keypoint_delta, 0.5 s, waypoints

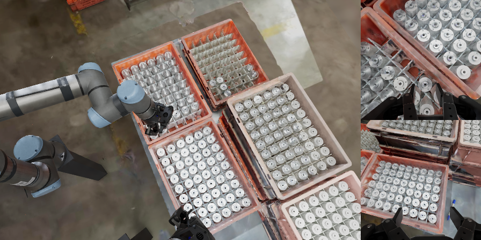R 60 845 -66, 39 85 34, 63 2 -77, 88. L -79 1019 295, 26 96 -10, -35 0 -94, 42. Camera 1265, 0 95 30, 100 0 0

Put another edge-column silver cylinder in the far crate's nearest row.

L503545498500500504497500495
